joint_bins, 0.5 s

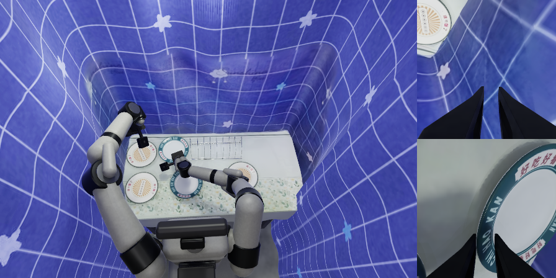R joints -36 0 -73 -68 -35 41 -34, 504 107 20, 47 18 -86, 81 30 51, 20. L joints -113 30 -112 -63 -3 -32 -80, 469 306 376, 1 62 -78, -61 63 49, 16. Camera -124 -36 1270, 52 -3 -85, -6 -100 0

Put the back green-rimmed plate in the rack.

130 126 129 133 127 125 129 54 128 128 128 128 128 128 128 46
